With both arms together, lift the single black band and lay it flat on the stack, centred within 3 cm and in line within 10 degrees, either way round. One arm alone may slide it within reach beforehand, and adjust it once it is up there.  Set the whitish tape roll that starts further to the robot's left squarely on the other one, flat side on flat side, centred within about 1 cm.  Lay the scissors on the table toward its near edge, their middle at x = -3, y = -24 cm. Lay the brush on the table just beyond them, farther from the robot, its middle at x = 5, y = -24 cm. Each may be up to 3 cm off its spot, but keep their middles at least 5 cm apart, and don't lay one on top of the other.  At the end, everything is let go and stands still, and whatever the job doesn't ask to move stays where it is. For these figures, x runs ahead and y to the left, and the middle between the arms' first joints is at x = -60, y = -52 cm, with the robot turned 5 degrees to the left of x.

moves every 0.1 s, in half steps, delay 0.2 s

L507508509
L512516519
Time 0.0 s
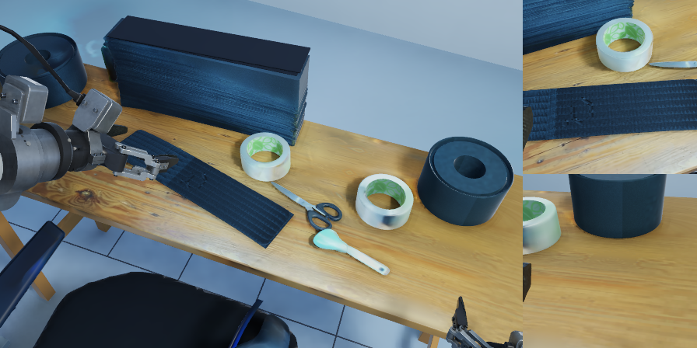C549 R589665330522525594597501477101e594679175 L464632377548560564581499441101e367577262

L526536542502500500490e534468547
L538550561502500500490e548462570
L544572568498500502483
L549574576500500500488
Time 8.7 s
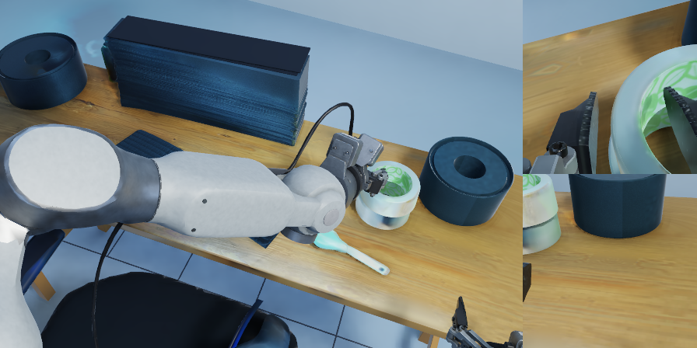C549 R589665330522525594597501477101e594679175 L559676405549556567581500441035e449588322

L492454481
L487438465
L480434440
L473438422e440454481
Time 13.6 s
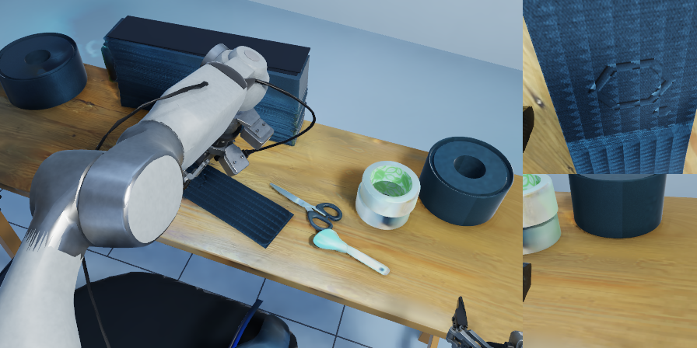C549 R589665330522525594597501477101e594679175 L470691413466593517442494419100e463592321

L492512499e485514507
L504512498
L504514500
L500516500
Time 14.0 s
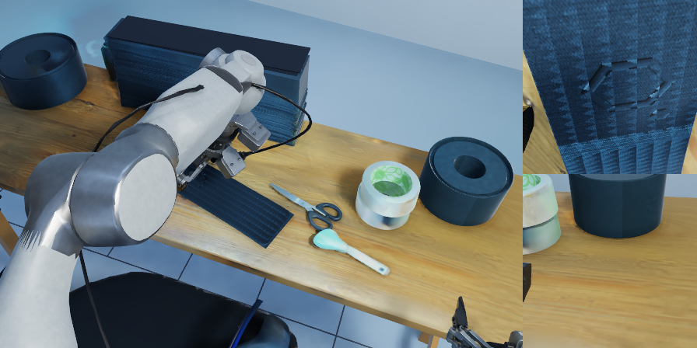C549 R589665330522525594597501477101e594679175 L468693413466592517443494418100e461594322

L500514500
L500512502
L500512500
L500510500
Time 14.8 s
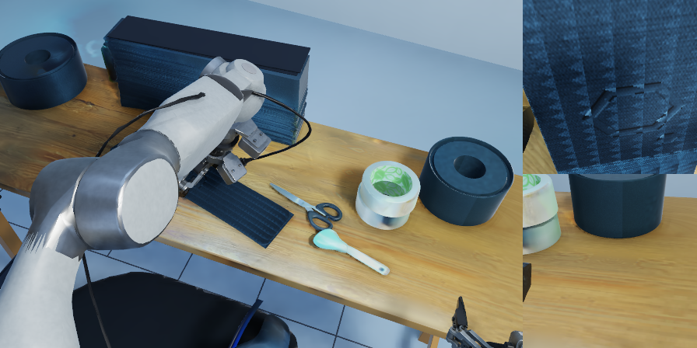C549 R589665330522525594597501477101e594679175 L468697413466592517443494418100e461596322

L502512498
L502516498
L500500500
L500500500
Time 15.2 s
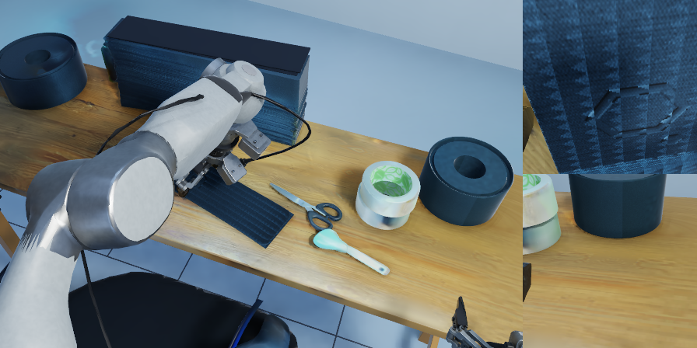C549 R589665330522525594597501477101e594679175 L468698414466592518443495418100e460597323

hold
hold
L499502494504500498500
L497502488506500497500
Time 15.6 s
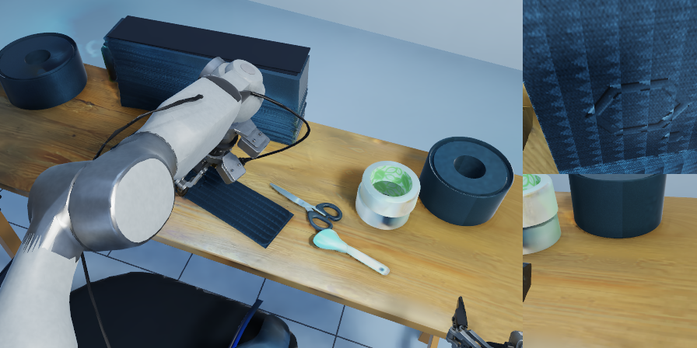C549 R589665330522525594597501477101e594679175 L468698414466592517443494418101e460598323

L491500485
L493502493504500498500
L498504500508500495500e470478499
L496502496504500498483e474488500
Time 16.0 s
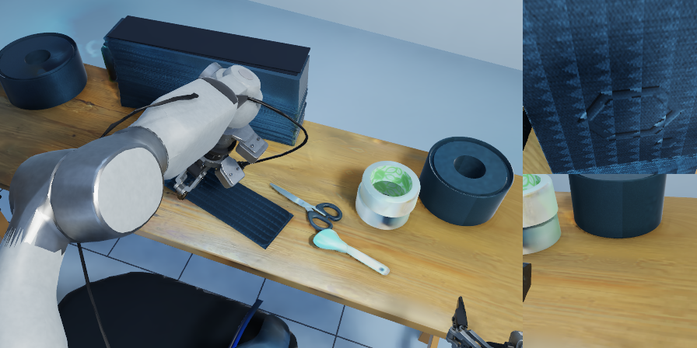C549 R589665330522525594597501477101e594679175 L468698413468592520443498418101e457593322

L503502494500500496483
L504500498500500498488
L500502498500500500490
L500502498498500500490
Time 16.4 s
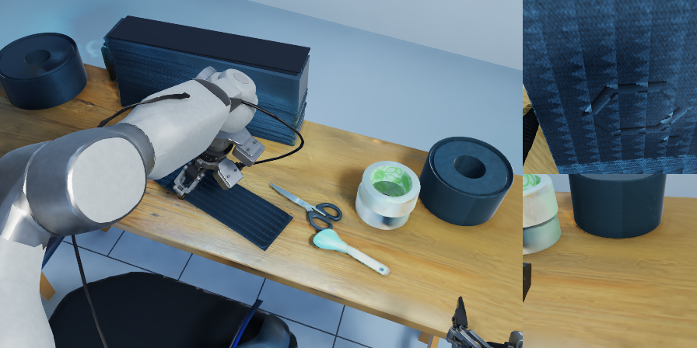C549 R589665330522525594597501477101e594679175 L467698413469592523443501418095e454590322

L500502498498500500490
hold
hold
hold
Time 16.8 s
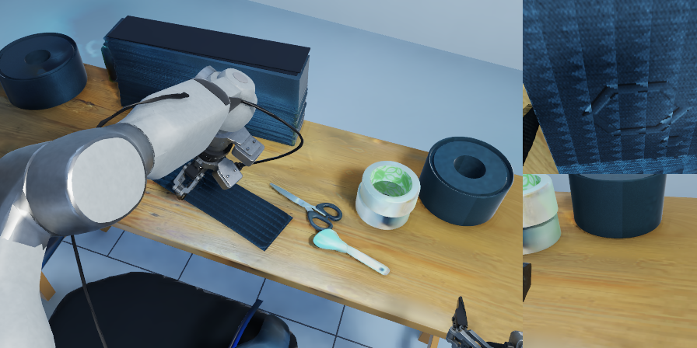C549 R589665330522525594597501477101e594679175 L467698413469592522443501418095e454590322

hold
L500500500
L500496500
L498496496500498500490
L493496491
L482498480500494500490e470482499
L469498473500490500490e460476498
L462498457498488498490
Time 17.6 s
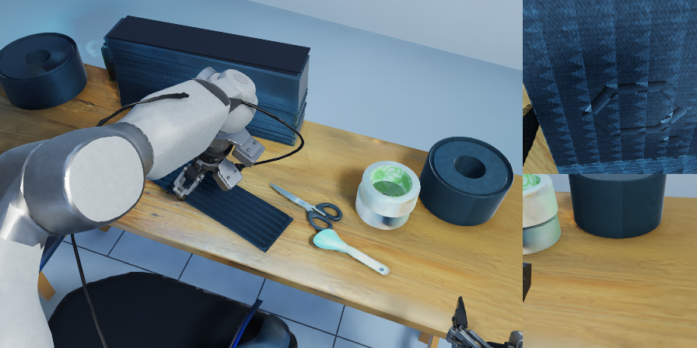C549 R589665330522525594597501477101e594679175 L467698411469592522444501417095e452589322

L455498450498488498490
L449498442498486500490
L444498439500484500490
L448498440500484500490
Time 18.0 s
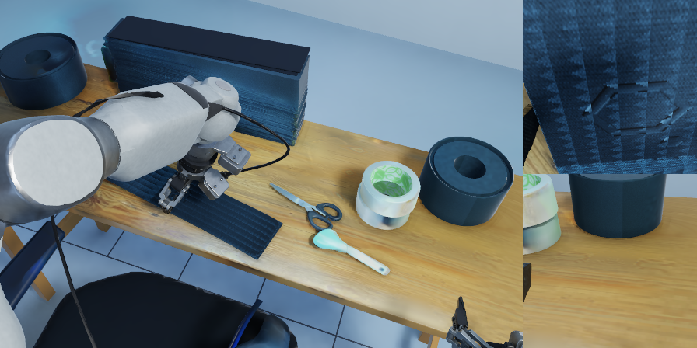C549 R589665330522525594597501477101e594679175 L459698403468593519452501412095e444583320

L449498442498484500490
L458498454498488500490
L465498463500490500490
L476498476500492500490
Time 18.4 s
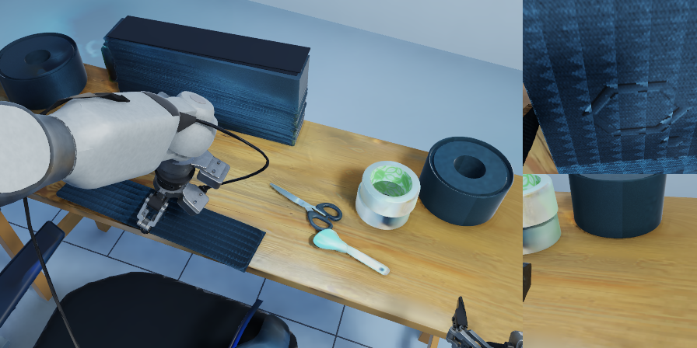C549 R589665330522525594597501477101e594679175 L450698393466593515461501408095e435577317

L484498483
L491498493
L494498497e504492498
L494498499
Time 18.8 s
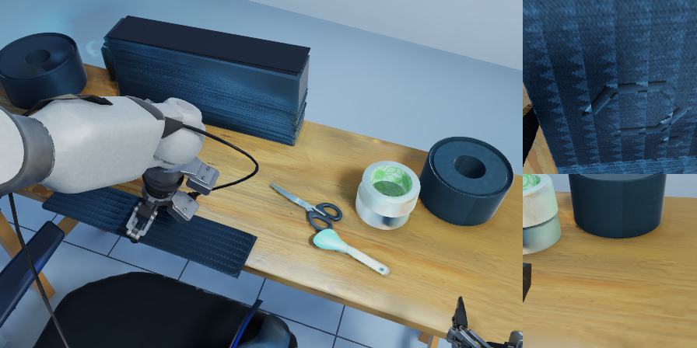C549 R589665330522525594597501477101e594679175 L445698387465593513466500406094e431574316

L496498500
hold
hold
hold
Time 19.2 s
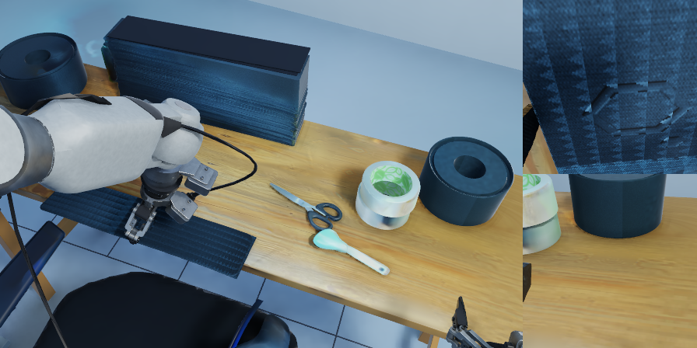C549 R589665330522525594597501477101e594679175 L445698387465593513466500406094e431574315

hold
hold
L498498500500500500514
L498498500500500500507
L500498502500500500505
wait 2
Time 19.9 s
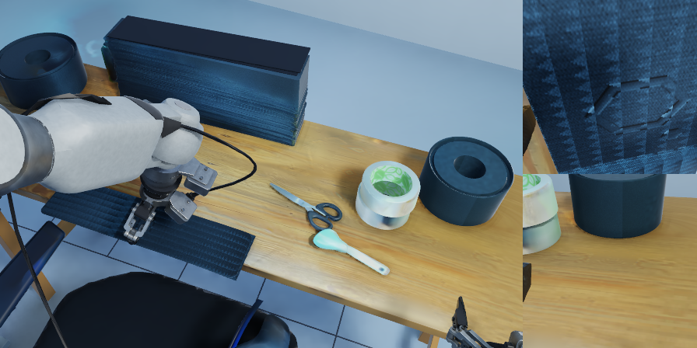C549 R589665330522525594597501477101e594679175 L444698387465593513466500406099e431574315

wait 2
R486500503501498494500 L500492500
R472498505503494486500 L500484500
R435498512505488469487e543466514 L490470497512496499496
R405496517506484455487e551464530 L479464494522494496500
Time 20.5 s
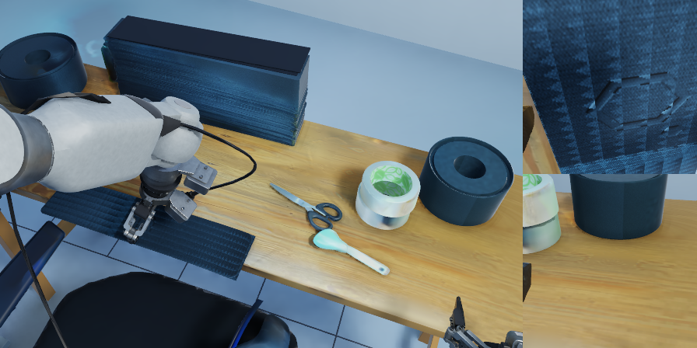C549 R588665331522524595598497478101e595678175 L445697387465593513466500406099e430573314

R377502521505478449479 L458470484535490493486
R371498522507476445486 L444476479547486490487e410452438
R371502522507476443481 L438486463551484487479e414460436
R374504523507476445487 L434486462553484489485
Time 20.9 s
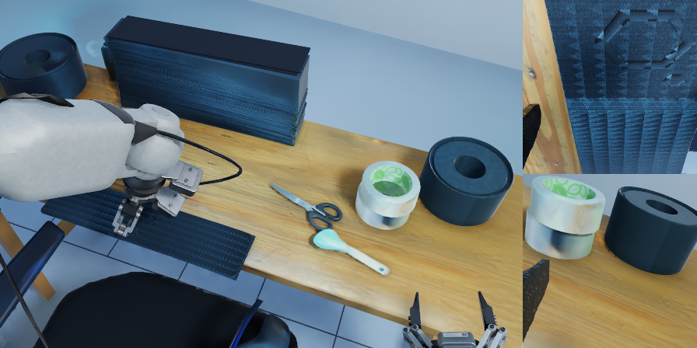C549 R569663334517511598593465488082e601674181 L439689388467589532473524407090e421566308

R374504523505476445481 L432494460553484489480
R376502523507478443486 L425490465557482491486
R376502523509478443481 L419500465561480490482
R378508523507478445487 L414510462563480488488
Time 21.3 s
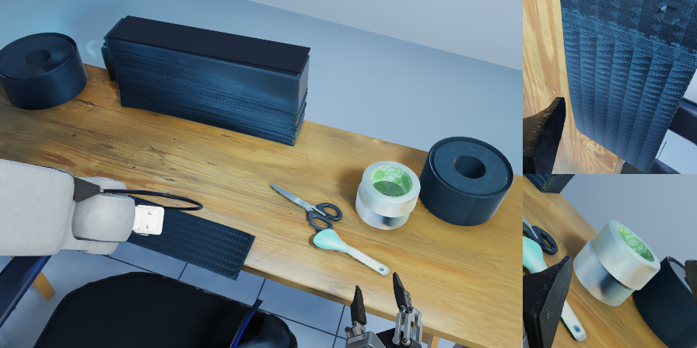C549 R544663338503501600571430499060e603675196 L428685386470573562487561422067e410560298

R387524520507480447488 L414524462565478488486
R393542516507482449494 L412532464565476486490e459624556
R403572511504484455500e461534534 L422542479557480487490e502616570
R408586506502486460500 L425550495547482492494e512618565
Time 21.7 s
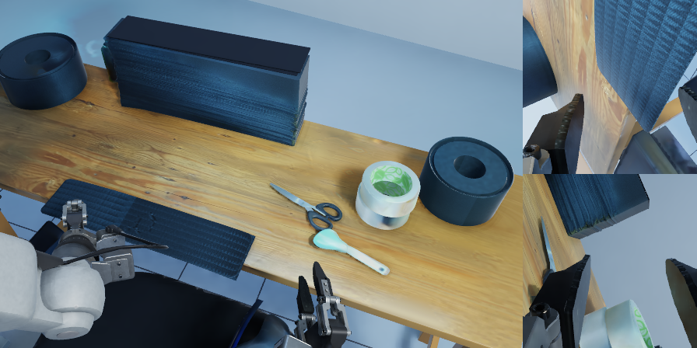C549 R519665343487496599537407501042e602675212 L415684384467545583500588453049e398572301

R415596510501488464500 L450552503522488498500
R421590515503488468500e459528530 L477532514510494499500
R442582525502492478500e449538511 L491512511506498499500
R461580530499496490500 L494504503
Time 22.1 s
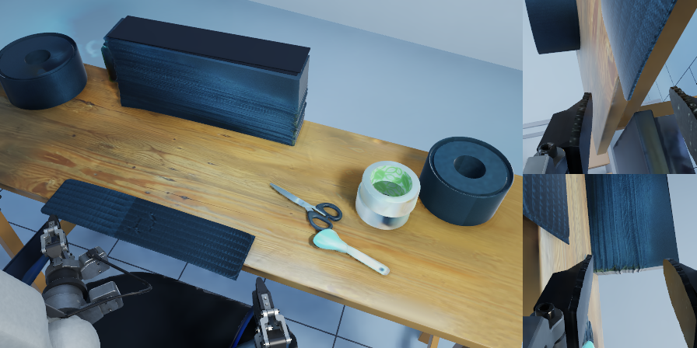C549 R500680344476497597509400499041e595680220 L404692383460522589509597480042e399591311

R480554528
R490536519e463530485
R495516509e472524480 Le508496503
R502512502 Le508496503
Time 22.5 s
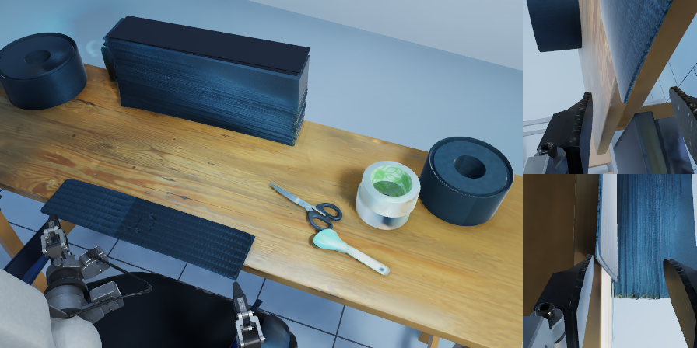C549 R492692349473498596501400498041e587686222 L403692384460521589509598481042e399593312

R502504502
hold
hold
hold
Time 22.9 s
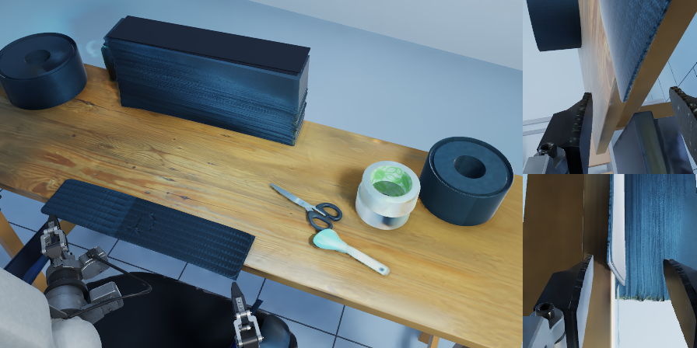C549 R492694350473499596501400499041e584689220 L403693384460521589509598481042e400593312

hold
R499502506500500500494 L497502508500500500494
R497504514500500500494 L493504515500500500494
R494506527500502498487e468520497 L488508525500500500487
R493508537500502498490e458524498 L487510533500500498490
R495510535498502502493 L487508533500500500493
R499510530 L488506527
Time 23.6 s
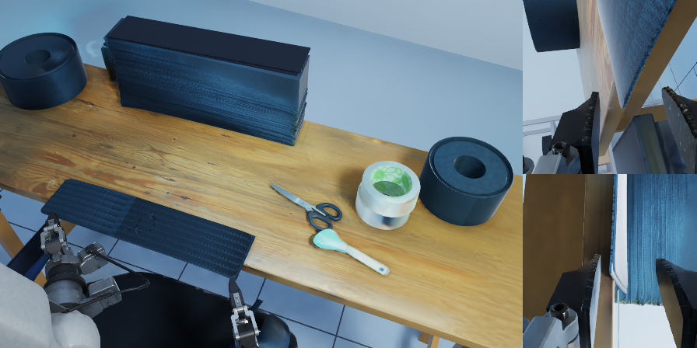C549 R490694354473499596500400499030e580690221 L401694388460521589509598481031e400593312

R498504522 L494508519
R499500516e479512494 L495506512
R501498508500500500474e483512489 L501504506500500498473
R502502502500500500474 L502502502500500498473
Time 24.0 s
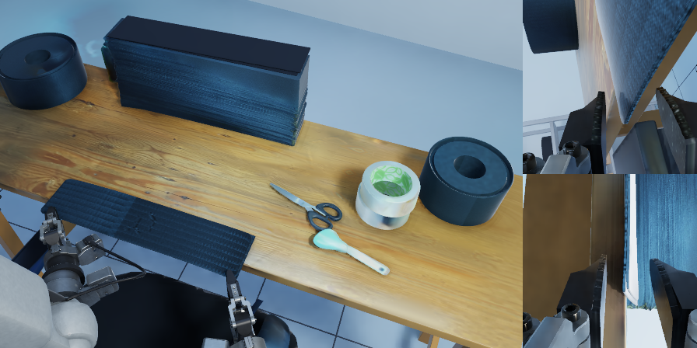C549 R489696359474499596501400499026e576692222 L399695393459521589509598481027e401594313

R502502502500500500484 L502502500500500500483
R502504500 L500504500500500500493
R502504500 L500504500500500500493
R502504500 L500504498498500498493
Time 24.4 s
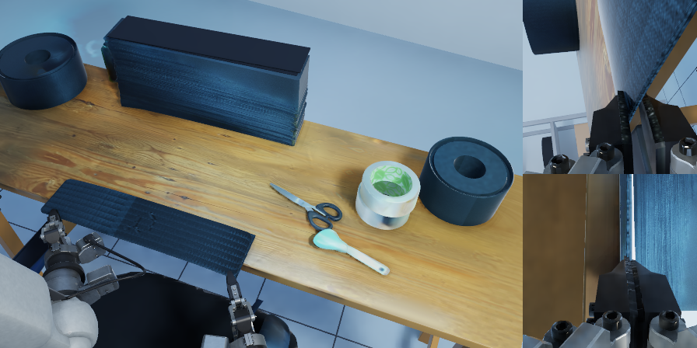C549 R489695360473499596501400499003e574693221 L399695393460520589509598482007e401594313

R502504500 L500502498
R502504500
hold
hold
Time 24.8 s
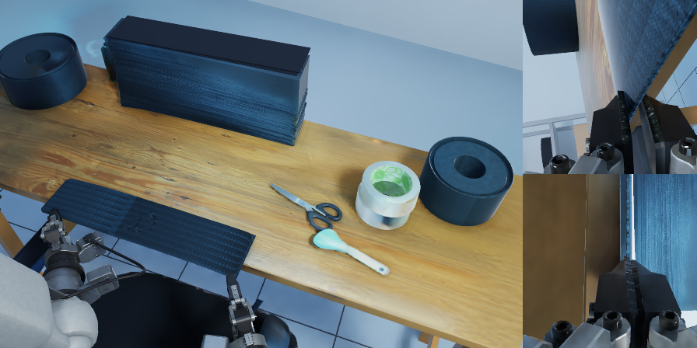C549 R489695360473499596501400499003e574693221 L399695394460521589509598481007e401594313

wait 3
R502490504 L502490502502500502494
R503478508 L503478506
R506442522 L506446520504500502494
R509414531 L511418533508500503494
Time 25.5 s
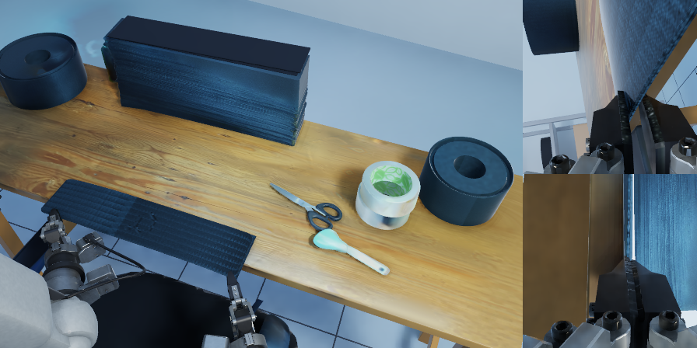C549 R489695360474500596501400500003e574693222 L399694393460521589510598481007e401593313

R517394551e498488540 L517398555512500505494
R520392562e495484551 L520398566512500505494
R525392576 L525394582512500505495e546446500
R528394584 L528396588512500505495e559448507
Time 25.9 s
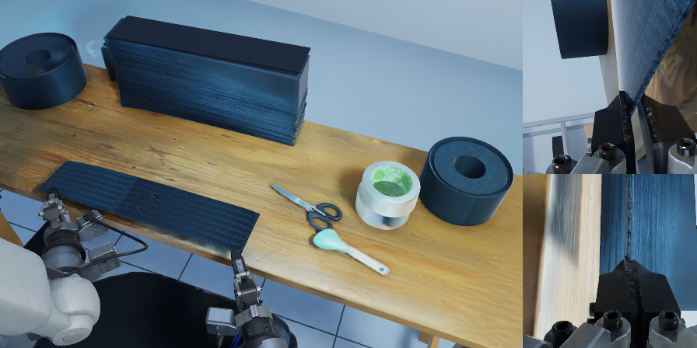C549 R492682367474501596500400502002e575690229 L401681400459518589508598484006e402585310

R530400586504498500498 L531392594515500507496
R528404586 L528396590515500507496
R530404588 L528396592514500505497
R530408588e513432579 L528398592514500505497e569472510
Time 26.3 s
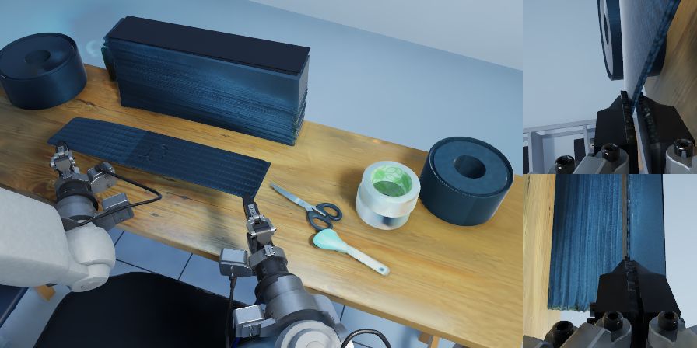C549 R497664384473501596501400501002e575684243 L407664416458511590505599490004e411577311

R532424591e515428575 L531412594514498505497e582484517
R535438595 L533426597513498507497
R535464599502498498498 L531452600509498505497
R537474603 L533460601506500503497
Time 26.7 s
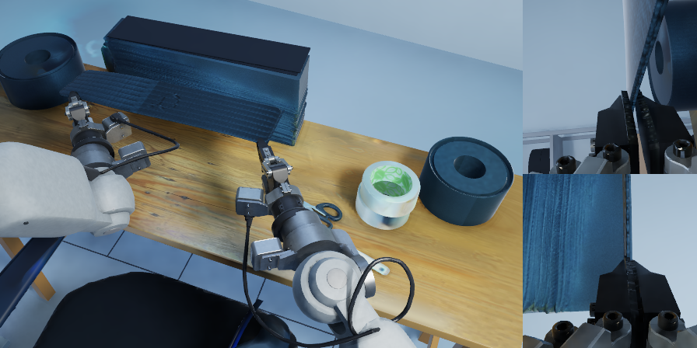C549 R503649402472500596501400500002e576672257 L413649433457505590503600496004e423574313

R539482603e487430559 L535468599506500503497e575542529
R539484601e485422560 L535468597508498503497e579550529
R536490589 L534474589508500503497
R529498580 L525480582506500503497
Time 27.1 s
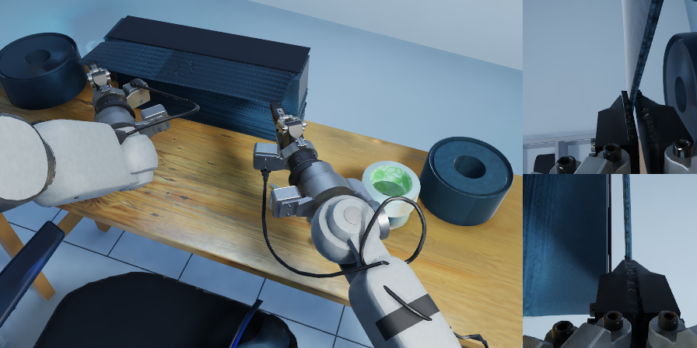C549 R509645419471500596502400500002e573662267 L418646450456504590503600497003e433579318

R524508562 L520490564504500504497
R523510550e489436533 L519494551506500503497
R515512533e504432526 L513498533
R512512521501500494498 L508502521
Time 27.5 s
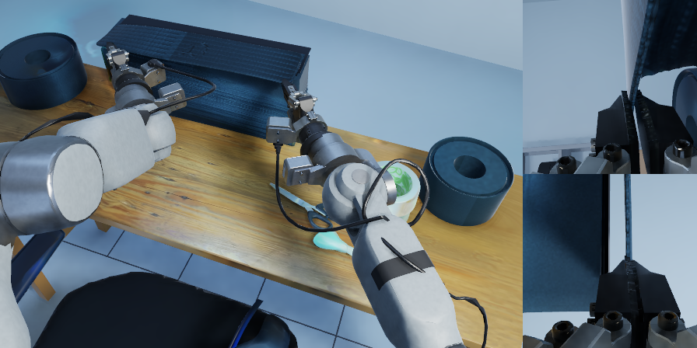C549 R514645436471499596502400500002e566650277 L424646467457502590502600499003e443593323

R505508512 L505502512
R505506506501500494498 L503502506e516510501
Le514504501
hold
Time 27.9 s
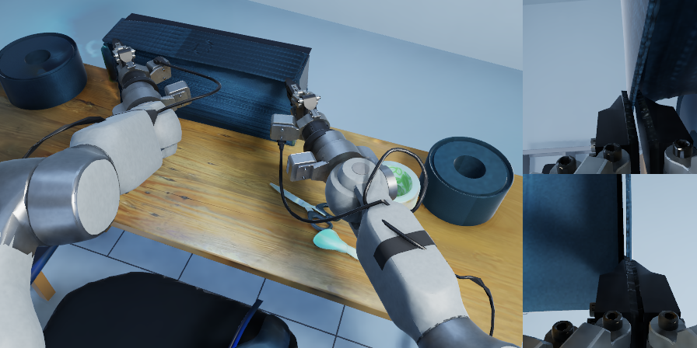C549 R516648439471499596502400500002e567639281 L425647470457500590501600500003e446599325

R502496502
R502496502
R502496502
hold
hold
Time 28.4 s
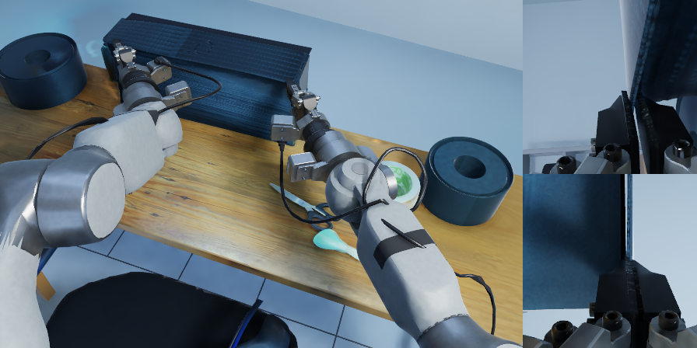C549 R516648440471499596501400500003e567639281 L425647471457500590501600501003e447600325

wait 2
R500500500500500500514 L500498498500500500514
hold
R500498496500498500506 L502498496500500500506
R493496491 L503496494
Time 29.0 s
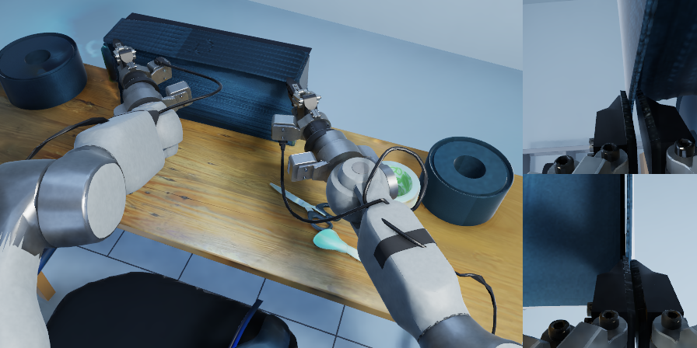C549 R517648440471500596500400500008e567638281 L425647470456500590501600500008e447600325

R496498476500498500510 L512498479500500498510
R497498462500498502511 L519500466500500498511
R504502433500498502513 L539506444494504501513
R512502413500498500507e596508447 L556512427488508503508
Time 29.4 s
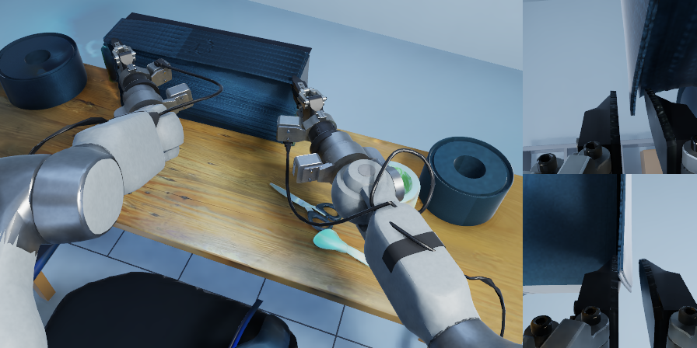C549 R520648437472500596500400500018e572639278 L426646467456500590501600501018e447596324

R525498397500500500500e604506432 L585522422473516508508
R532494391502502500500 L602534425459524514505e532400457
R540494388502504502500 L610534428453530516507
R548496389500506502500 L606536428449532517505
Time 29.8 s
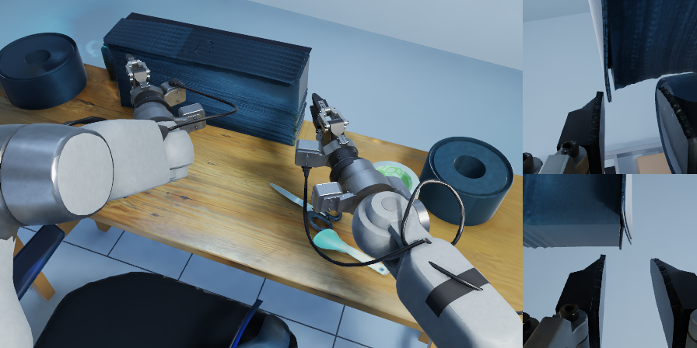C549 R528648424476500597500400500027e588641269 L435650456460508591497600491029e448583320

R550494391500506500500 L606534428449532517508
R552492391500506500500 L606530430449532519506
R554494391500506500500 L608530432449532519508e511456465
R555494393500506502500 L606528434449532519505e500472478
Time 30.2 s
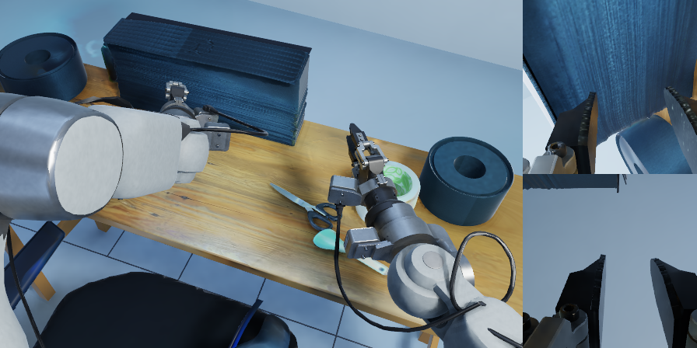C549 R543647403483500599500400500027e606642251 L457659441478538590480588457036e456566310

R557494392500506502500 L613530436449530515507
R557494394502508502500 L615526439451532516505
R559494394502508502500e532496391 L617526441453534516507e523520510
R557498394500508500500 L611530440453532516505e516542527
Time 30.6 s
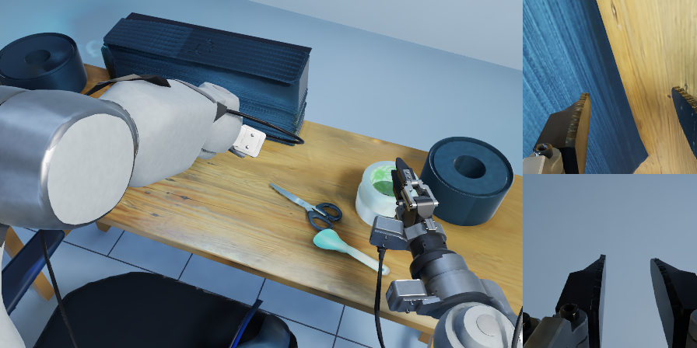C549 R561646379492499600500400499027e619640228 L481669424490573568453557432045e461561305

R559496398500508500500 L613534440453530512507
R553496403500506502500 L613534444455530514505
R536498428500504500500 L602536453465524511500
R516498454500502500500 L593540459472518507500e522596540
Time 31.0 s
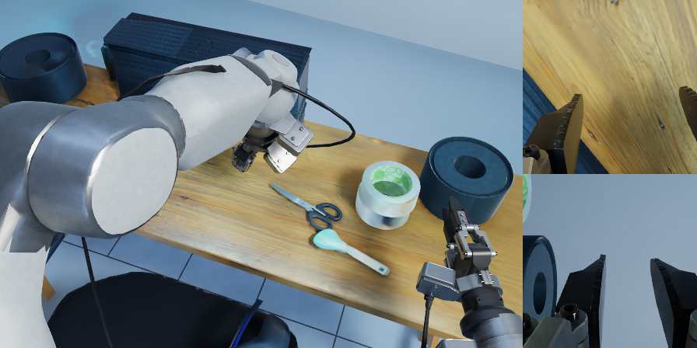C549 R577646358500499600500400499027e624636206 L502677409491592539432523430053e467569309

R498498478 L583544458478514504500
R491500491 L585548458482512500500
R488500497 L563534468486508501500
R490500499 L552524473490504497500
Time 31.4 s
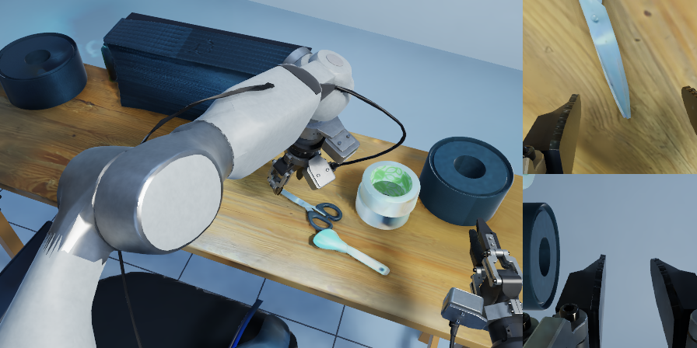C549 R582645350503499600500400499027e625632196 L517686400487597522423504436054e473587316

R490500499 L533510487495502494500
R492500499 L516502495
R492500499 L504498500
R494500499
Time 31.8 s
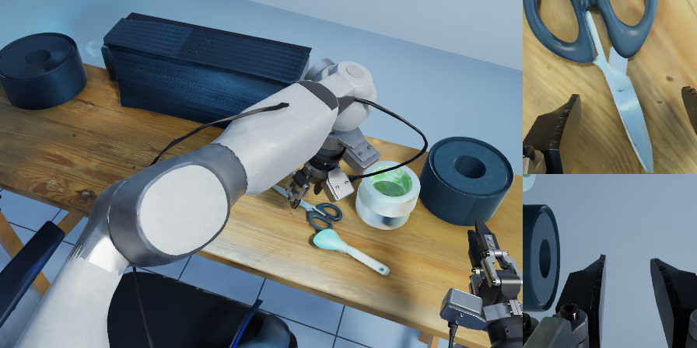C549 R582645350502499600500400499027e625632196 L524690396487598517421500438054e475599318

R496500498
hold
hold
hold
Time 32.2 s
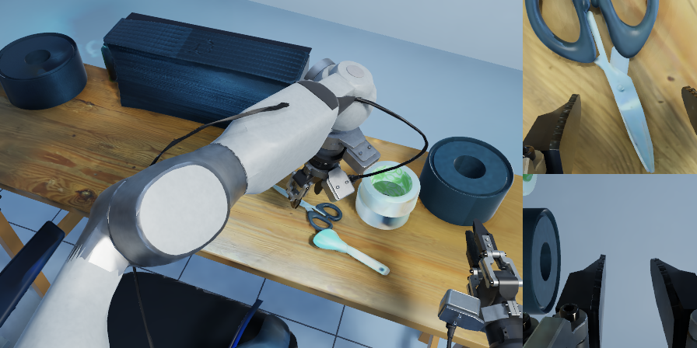C549 R581645350502499600500400499027e625632196 L525690396488598517421501438054e475599319

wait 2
L500504504500498500490
L501512508500494500490
L501522506498492498487
L506530501498492496491
L502524502498496498495
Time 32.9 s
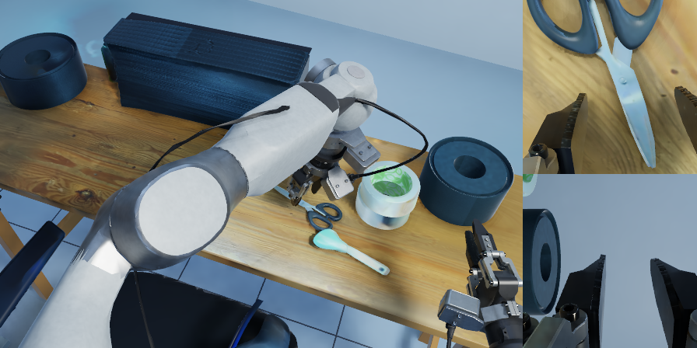C549 R581645350502499600500400499027e625632196 L524691398486598517422500437045e475602319

L502518496
L504508498498498500461
L500502500500498500461
L506504495498498498473
